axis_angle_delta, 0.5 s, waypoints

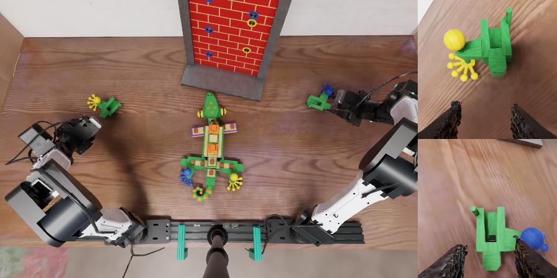R 397 -386 98, 52 57 -64, 85 -32 41, 38. L 337 432 82, 79 -11 -60, -53 -62 -59, 37. Camera 0 21 873, 34 1 -94, 0 -100 -1

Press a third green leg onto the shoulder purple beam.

right position: 0.2 -4.2 -1.9; rotation: -0.74 -0.53 -0.42 7.1; gripper: 3.8
left position: 1.8 -1.1 -2.4; rotation: -0.87 0.29 0.40 6.8; gripper: 3.8
